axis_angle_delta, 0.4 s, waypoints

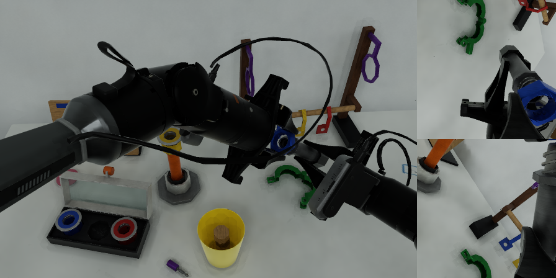R 388 -114 153, 81 57 -15, 49 -52 70, 22. L 357 -61 216, 36 -62 -70, 56 -45 69, 34. Camera 10 33 579, 70 2 -71, -1 -100 -4

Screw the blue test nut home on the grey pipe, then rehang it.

right position: 0.1 -0.2 -0.1; rotation: -0.30 0.06 0.95 0.5; gripper: 0.0
left position: -0.9 1.7 1.4; rotation: 0.99 0.16 0.05 0.8; gripper: 0.0
